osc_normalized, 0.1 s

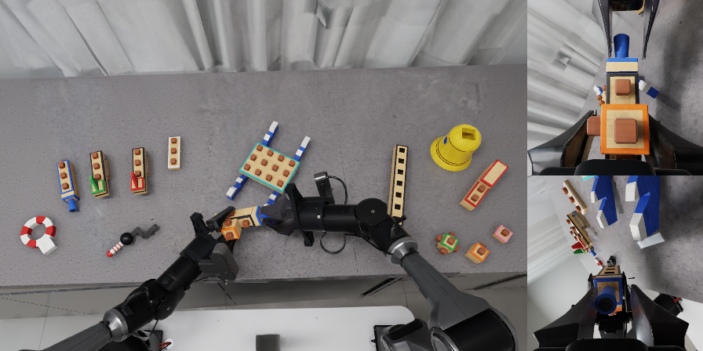R 255 -9 115, 17 88 -45, -55 -30 -78, 34. L 258 70 97, 75 -60 -27, -52 -29 -81, 43. Camera -6 -8 888, 42 1 -91, -2 -100 -2

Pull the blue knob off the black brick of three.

[0.005, 0.001, 0.005, -0.007, 0.003, 0.000, 1.00, 0.000, 0.000, 0.000, 0.000, 0.000, 0.000, 1.00]
